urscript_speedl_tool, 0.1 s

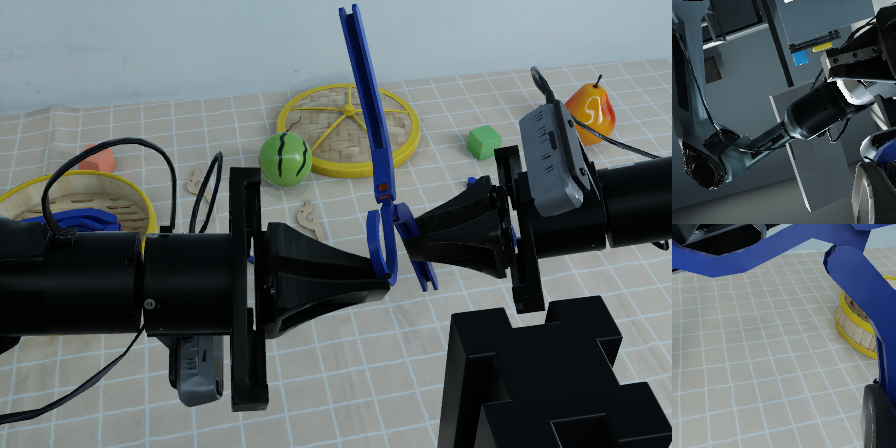R 67 377 361, -94 32 8, 6 -7 100, 12. L 17 318 268, 98 14 13, -8 -32 94, 5. Camera 647, 0 71 71, 100 0 0

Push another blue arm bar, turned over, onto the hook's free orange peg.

speedl(in_tool([0.000, 0.000, 0.000, 0.00, 0.00, 0.00]), a=5) # right
rq_move(174) # right
speedl(in_tool([0.002, 0.011, -0.001, -0.07, -0.01, -0.04]), a=5) # left
rq_move(255) # left
